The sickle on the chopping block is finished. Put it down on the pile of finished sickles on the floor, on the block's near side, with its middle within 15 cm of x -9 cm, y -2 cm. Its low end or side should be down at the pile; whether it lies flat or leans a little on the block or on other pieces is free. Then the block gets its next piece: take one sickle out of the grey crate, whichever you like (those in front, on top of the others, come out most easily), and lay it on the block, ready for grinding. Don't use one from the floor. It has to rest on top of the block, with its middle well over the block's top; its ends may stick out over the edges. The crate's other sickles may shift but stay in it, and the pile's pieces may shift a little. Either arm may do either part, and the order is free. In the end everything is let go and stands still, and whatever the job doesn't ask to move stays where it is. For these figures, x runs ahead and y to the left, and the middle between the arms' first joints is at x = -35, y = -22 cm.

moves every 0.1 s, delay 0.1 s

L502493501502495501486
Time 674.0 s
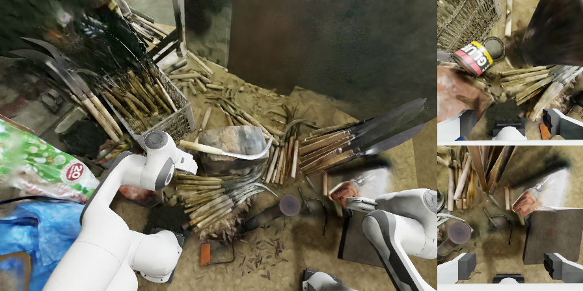C568 R644711267501600503597500476079e615628153 L457716309501600497597499475079e428628199

L504485502503490503486
L507474503505484505500
L508466502507480506505
L507461500508477508500
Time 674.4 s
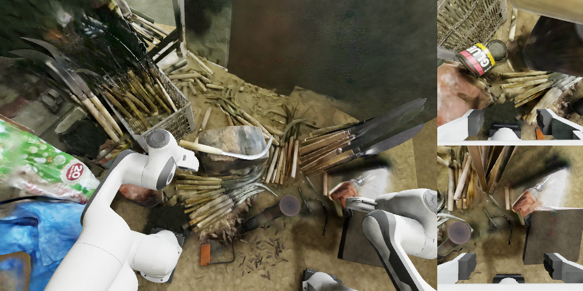C568 R644711267501600503597500476079e615628153 L458712310499600500599501485063e429629198

L506458499508476508500
L505458498508475508500
L504459499508475509500
L505462500508475509500
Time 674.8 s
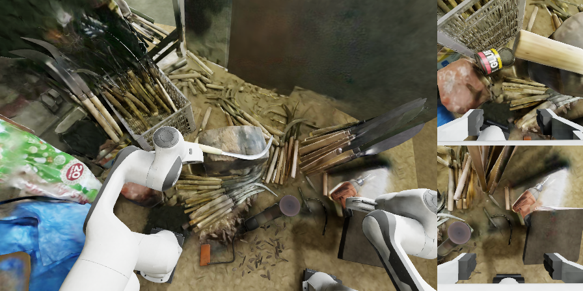C568 R644711267501600503597500476079e615628153 L462700312492599508599507510063e433630194

L506465501507475509500
L509469503507475509500
L511471504507474509500
L514475505507474510500
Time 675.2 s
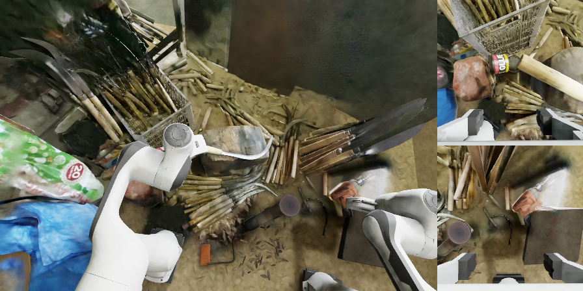C568 R644711267501600503597500476079e615628153 L466690313483598513593511536063e438631192

L516478507507475510500
L520483510506475509500
L522487512505475509500
L525491515505474508500
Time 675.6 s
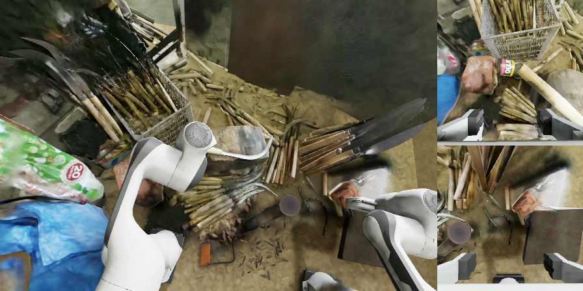C568 R644711267501600503597500476079e615628153 L471683313472595516579513560063e445632192

L528494517505474508500
L531498519504474508500
L533500520504475508500
L535502520504475508500
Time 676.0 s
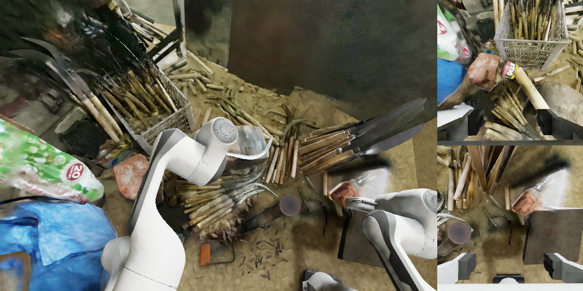C568 R644711267501600503597500476079e615628153 L480681316461591515560512579063e452630198

L535502520504476507500
L526501516502482505500
L522501515502484504500
L518500513502486504500
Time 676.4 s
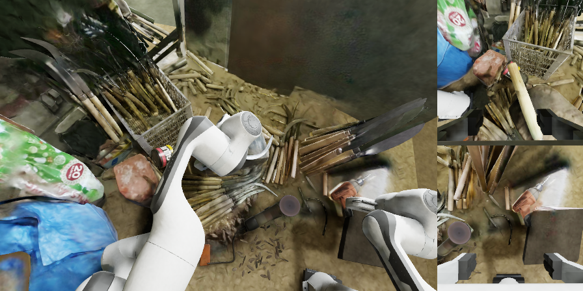C568 R644711267501600503597500476079e615628153 L490682320453587511540510591063e457627209

L517500512502486504500
L517500510501488504500
L512500508500492503500
L510500507500493502500
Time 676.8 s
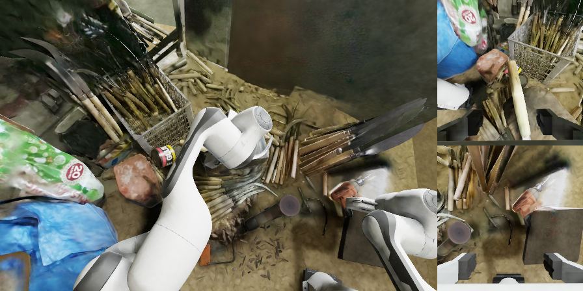C568 R644711267501600503597500476079e615628153 L494682323449585508528508596063e459626217

L508500507500493502500
L509501506500493502500
L510501506500493502500
L510501506500493502500
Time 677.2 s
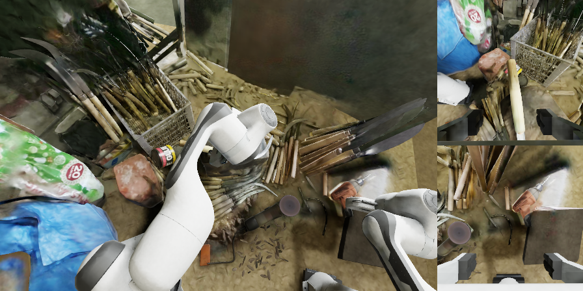C568 R644711267501600503597500476079e615628153 L497682324447585507522506597063e459625222

L508501506499495502500
L505501505498496501500
L502500504
L501500503
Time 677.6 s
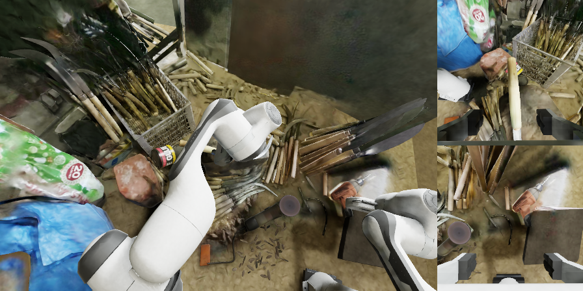C568 R644711267501600503597500476079e615628153 L499682325446584505517505598063e458624226

L500500502
hold
hold
hold
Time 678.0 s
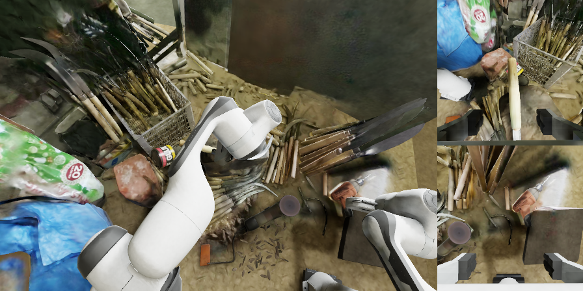C568 R644711267501600503597500476079e615628153 L499682325445584504516506598063e458624228

hold
hold
hold
hold
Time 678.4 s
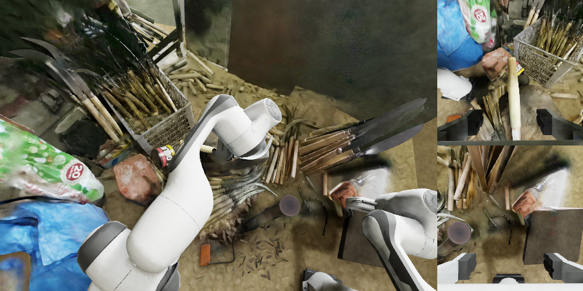C568 R644711267501600503597500476079e615628153 L499682325446584502516507598063e457624229

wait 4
L497514501501499501500
L494529502501498501500
L494530503
L494541504500498500500
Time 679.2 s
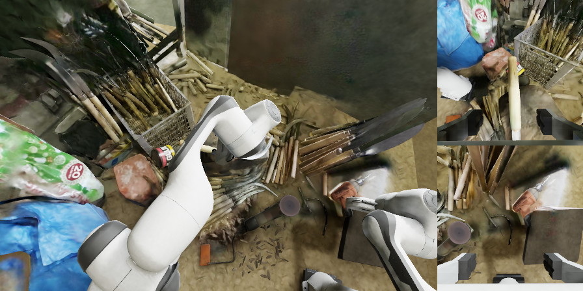C568 R644711267501600503597500476079e615628153 L499685325445583502514507599063e457624230

L494544505500498499500
L495545505
L496542504500498499500
L497530503
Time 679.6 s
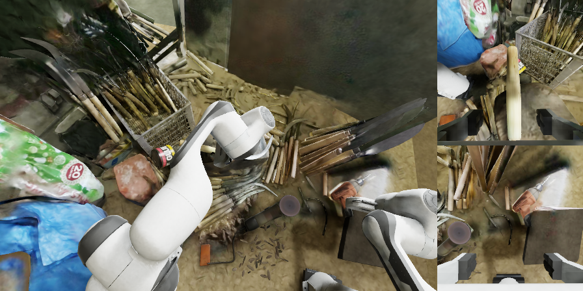C568 R644711267501600503597500476079e615628153 L497695326444583501512507599063e456624233

L499525503
L500522503
L500522502
L500522502
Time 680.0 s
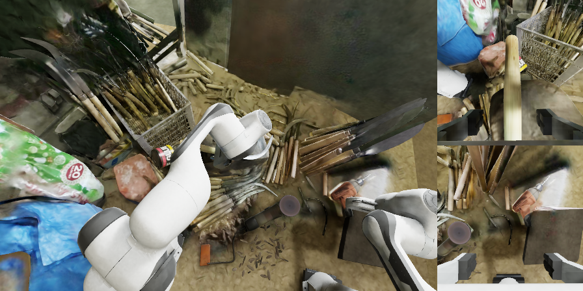C568 R644711267501600503597500476079e615628153 L497701326444583500510507599063e455623236

L499521501
L499519501
L499519502
L499518502
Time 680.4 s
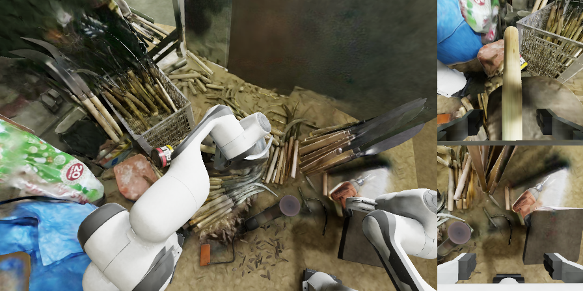C568 R644711267501600503597500476079e615628153 L497705326444583500510507599063e454623239

L500517501
L500514501
L499511501
L499509501
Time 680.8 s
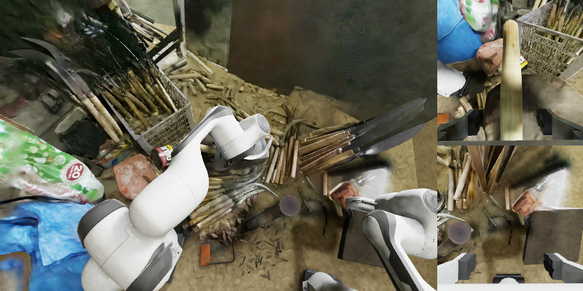C568 R644711267501600503597500476079e615628153 L497707326444583500510507599063e453623240

L499509501
L499509501
L499508501
L499505501
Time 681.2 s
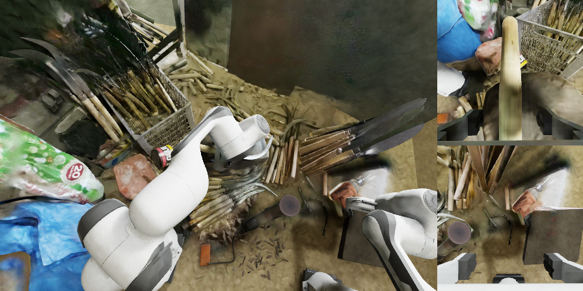C568 R644711267501600503597500476079e615628153 L497708327445583500511507599063e453623241

L499503500
L500500500
hold
hold
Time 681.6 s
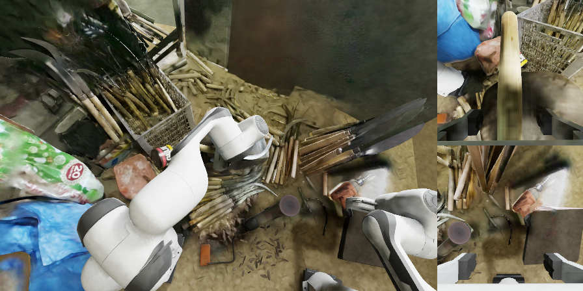C568 R644711267501600503597500476079e615628153 L496709327445583500511507599063e453623241

hold
L500499500500500500460
L500499500500500500460
L500499500500500500460
L500499500500500500474
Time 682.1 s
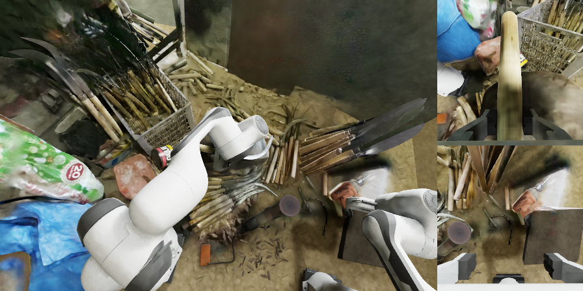C568 R644711267501600503597500476079e615628153 L496709327445583500511507599027e453623241

L500499500500500500474
L500499500500500500474
L500482500
L500464499
L496446484
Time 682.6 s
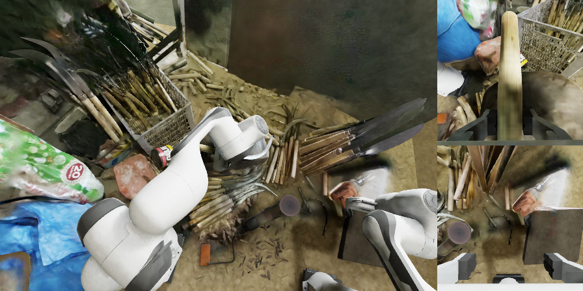C568 R644711267501600503597500476079e615628153 L497709327445583500511507599026e453623240

L492432468
L489433455
L488438446504502502490
L490456456504502501490
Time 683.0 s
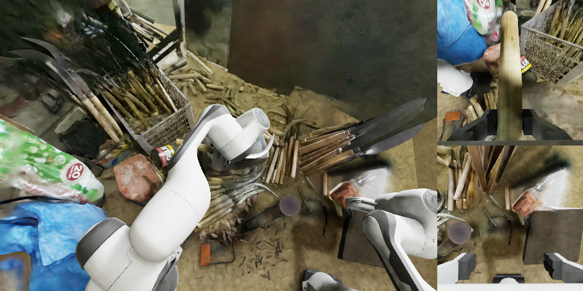C568 R644711267501600503597500476079e615628153 L495695321446584497509510599026e456624229

L491475470503502501490
L492489483
L493497491
L494499494498500498490
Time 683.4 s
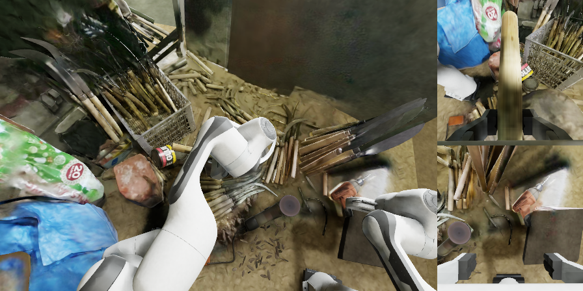C568 R644711267501600503597500476079e615628153 L494687313443582502511505599026e460627214

L496497495498501497490
L497495496
L499495495
L501496495
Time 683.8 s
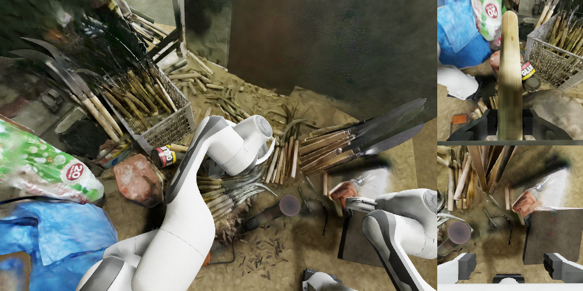C568 R644711267501600503597500476079e615628153 L493688313445584499511508599026e459627213

L501498495
L500499497
hold
L499501502
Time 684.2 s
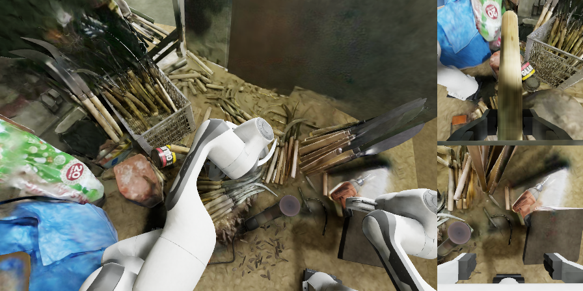C568 R644711267501600503597500476079e615628153 L493686312445584501512506599026e460627211

L500502503
L500502503
L501501503
L501501503
L501501503
L501501502
L501501502
L501501502
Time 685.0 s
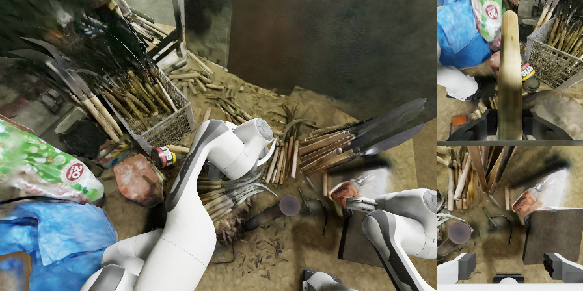C568 R644711267501600503597500476079e615628153 L493687312445584501511506599026e460628210

L502501501
L502501501
L502501501
L496506488500502496490
L491510475500504493490
L488509475501504494490
L481509466503505494490
L478509459505507493490
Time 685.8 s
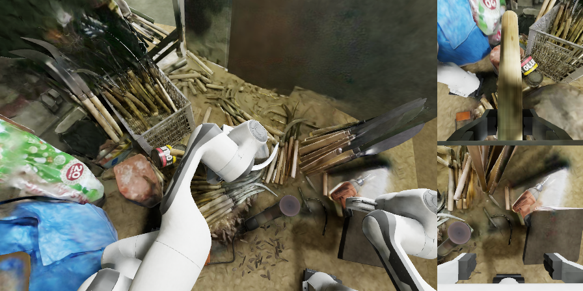C568 R644711267501600503597500476079e615628153 L492690309451587499514509599026e457628207

L475511453506508491490
L477507461506506493490
L476513463507505494490
L477520466506505493490
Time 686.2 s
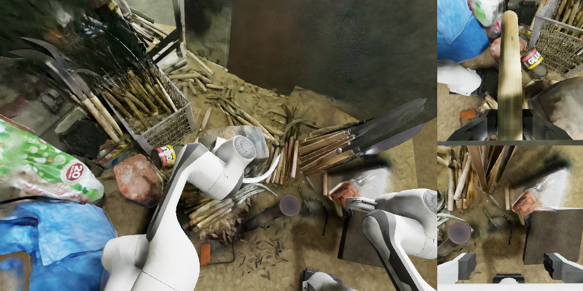C568 R644711267501600503597500476079e615628153 L489694298459591502521507597026e452632194

L477528465505506492490
L480523473505505494490
L483527479505503496490
L486532484505502497490
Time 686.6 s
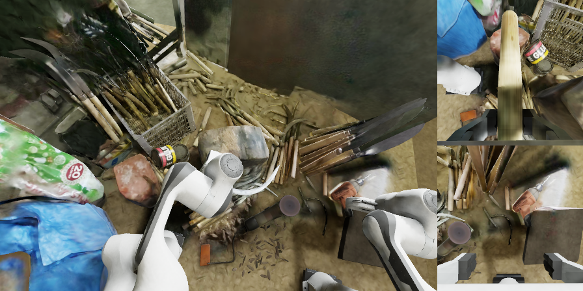C568 R644711267501600503597500476079e615628153 L485702290465594505526504597026e447637183

L488540487504502497490
L490532490503502498490
L491535492503501499490
L493536494503501500490
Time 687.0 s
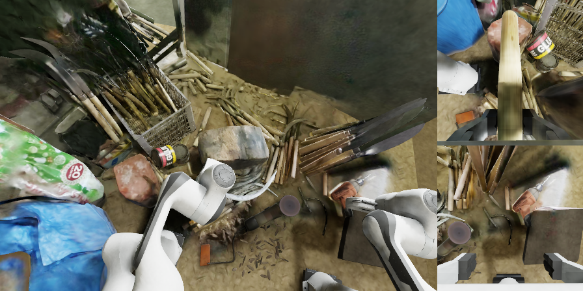C568 R644711267501600503597500476079e615628153 L483713288469595506527503596026e444639180

L495542495503501500490
L496534496
L497537496
L499541497
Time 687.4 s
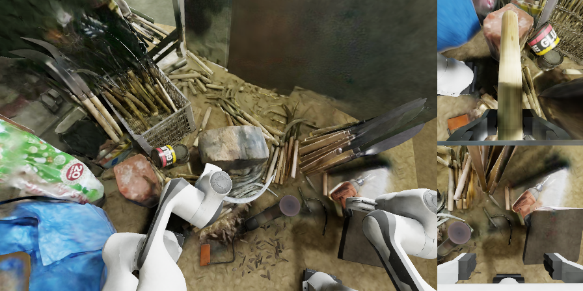C568 R644711267501600503597500476079e615628153 L481723287469595509529501596026e445640180

L500547498
L500539498
L499541498
L499543499
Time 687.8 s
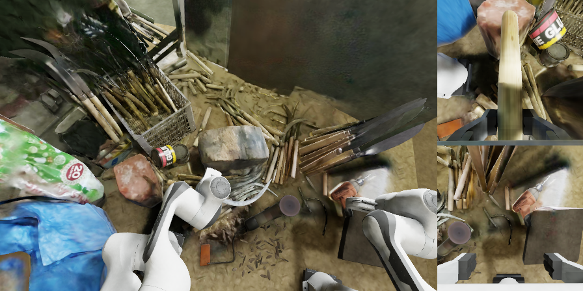C568 R644711267501600503597500476079e615628153 L481734287469595510530500595026e447637185

L499548500e524484535
L499539499e521488529
L499540498
L500542498
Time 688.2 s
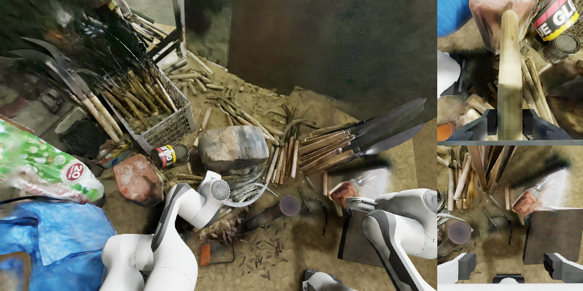C568 R644711267501600503597500476079e615628153 L481746287469595510530500595026e453633193

L500548498
L499539497
L499541497
L499540498
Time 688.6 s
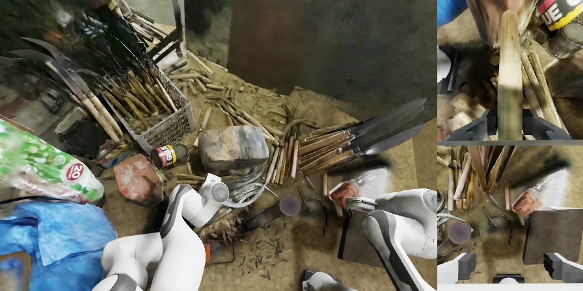C568 R644711267501600503597500476079e615628153 L481757287469595510529499596026e460629205

L500540498
L500537496
L502526496
L503520497
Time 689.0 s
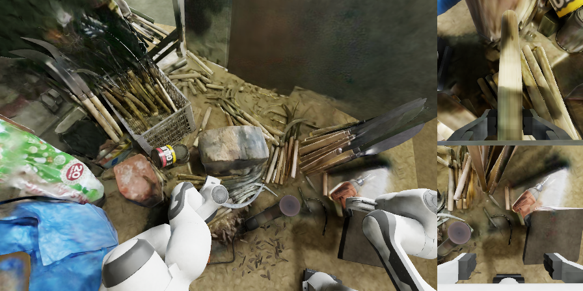C568 R644711267501600503597500476079e615628153 L481768287468594510529499596026e466628219

L503516498e515505518
L502515498e516506513
L501514498
L499513498
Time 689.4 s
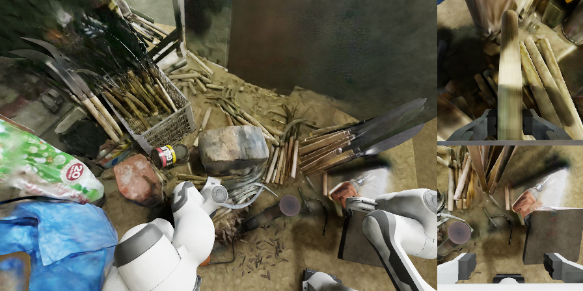C568 R644711267501600503597500476079e615628153 L482773287470595509529500596026e470629227

L498512499
L498511499
L497511500502499502490
L496509501502499503490
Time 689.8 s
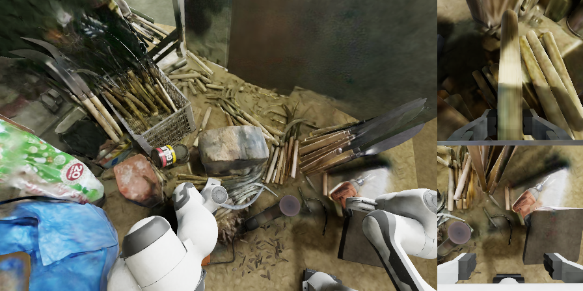C568 R644711267501600503597500476079e615628153 L482776286471595508529501596026e473630230

L495506501502499503490
L495505502502500504490
L495504502502500504490
L495504502502500504490
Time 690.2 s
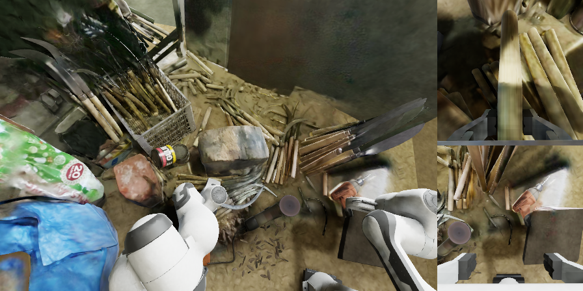C568 R644711267501600503597500476079e615628153 L482777286472596507528501596026e474630231

L495504502502500504490
L495503502502500504490
L496503502502500503490
L496502501
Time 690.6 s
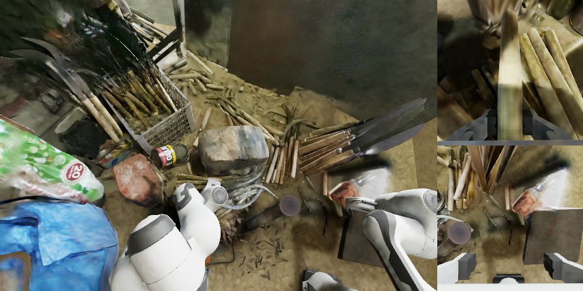C568 R644711267501600503597500476079e615628153 L482778286470595508528501596026e475631231

L497501501
L497500500
L498500500
hold
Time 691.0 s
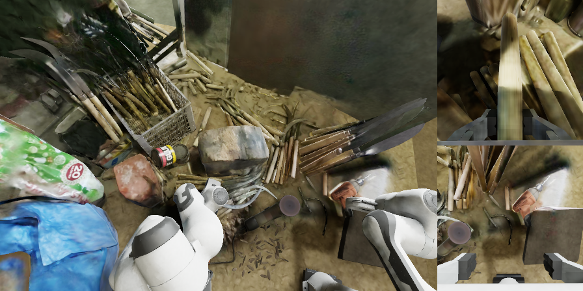C568 R644711267501600503597500476079e615628153 L481778287468594510528500596026e477632229

hold
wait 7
L499499499499500500524
L499499499499500500524
L499499499499500500524
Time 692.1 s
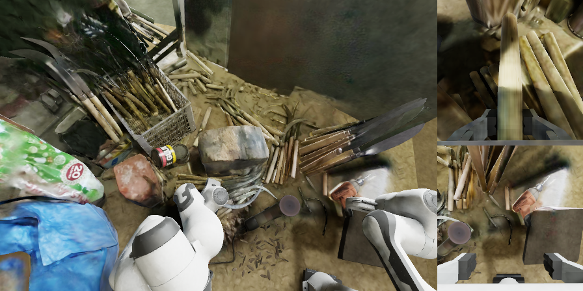C568 R644711267501600503597500476079e615628153 L481778287468594510528500596036e477632229

L500499498499500500505
L501500497
L502500497
L503500498
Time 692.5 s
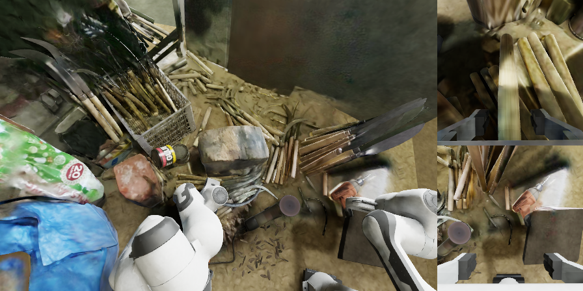C568 R644711267501600503597500476079e615628153 L481778287468594509527500596049e476632229

L503483498
L503467498
L500446498e444481445
L497431496e435488421
L490421496499501498500e432500402
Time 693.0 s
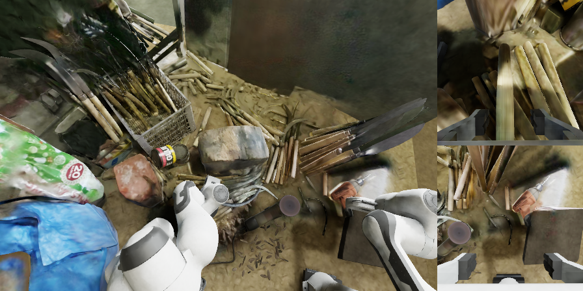C568 R644711267501600503597500476079e615628153 L480771289466594510527500596049e471630223

L485411500499502497500e433513388
L489422504502503497500e447518399
L488413509505504496500e451531391
L486410510507504497500
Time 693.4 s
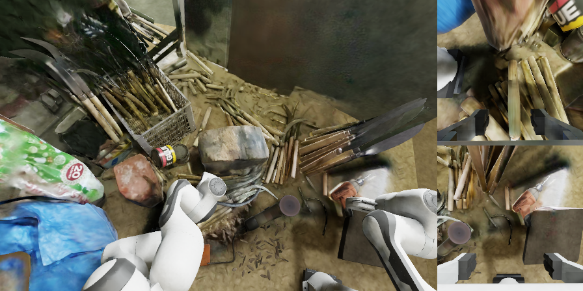C568 R644711267501600503597500476079e615628153 L476756287466594502525507597049e458628207

L480413514508503498500
L476416516507502499500
L472421523507502500500
L470424529506503502500
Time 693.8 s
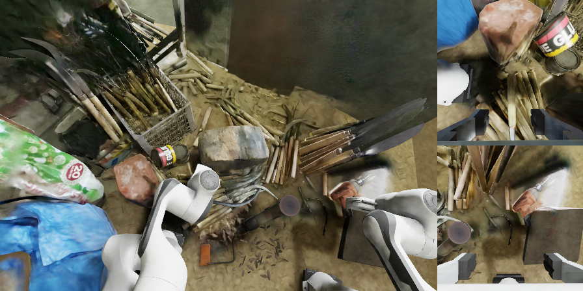C568 R644711267501600503597500476079e615628153 L471732290469595506527503596049e448637185

L467431539506502503500
L464437546505502504500
L466450548504501505500
L470461547504501505500
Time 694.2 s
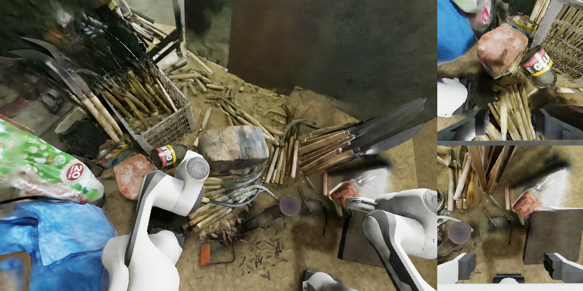C568 R644711267501600503597500476079e615628153 L462713300467594512529498596049e450641180

L475470545503502505500
L485481535502502503500
L486485538501502503500
L484487542502503503500
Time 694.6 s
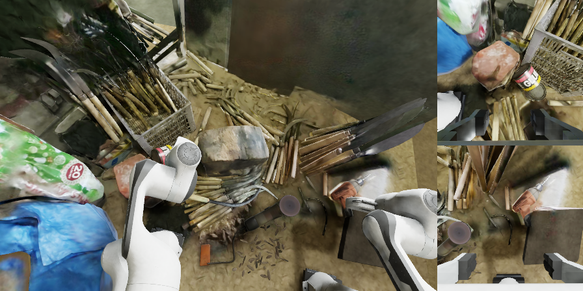C568 R644711267501600503597500476079e615628153 L454705310463592515529496596049e456639185

L481486549503503504500
L484488541502503503500
L484488543502502503500
L483487545502503503500
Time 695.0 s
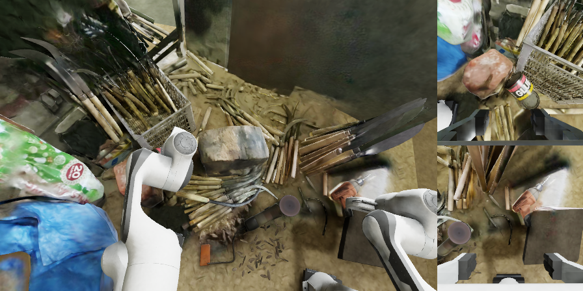C568 R644711267501600503597500476079e615628153 L449703320460590518530494595049e459635193

L481485550503503504500
L485488541502503503500
L485489543502503503500
L484488545503503504500
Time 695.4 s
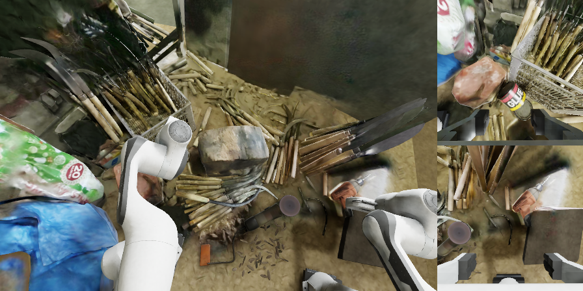C568 R644711267501600503597500476079e615628153 L443700330458588520531493595049e460630202

L482486550504503505500
L486489541503503503500
L486490543503502503500
L485490545503503504500
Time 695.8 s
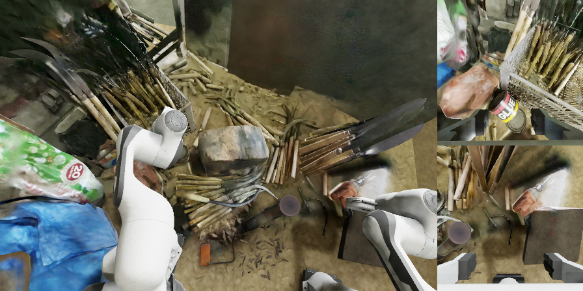C568 R644711267501600503597500476079e615628153 L438697340455586523533492594049e460627211

L482488551504503504500
L486490542504502503500
L485493544504501503500
L483495546504501503500
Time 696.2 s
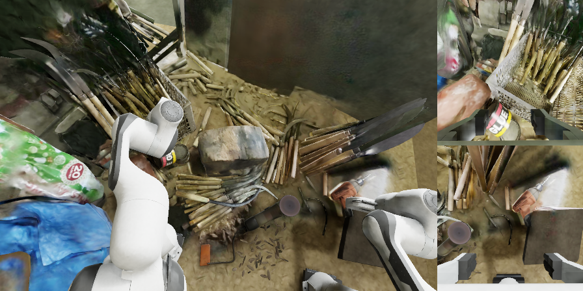C568 R644711267501600503597500476079e615628153 L432695350452584526536491593049e458625220

L481496551505501504500
L486497543504501502500
L484500544505501501500
L482502546505502502500
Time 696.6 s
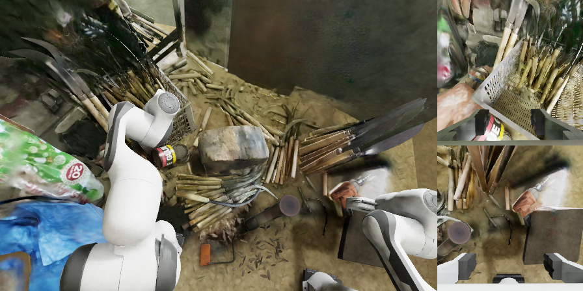C568 R644711267501600503597500476079e615628153 L426695360449581529537491592049e454623230

L479503550506502503500
L485503542505501502500
L484506543505501501500
L482508544505502501500
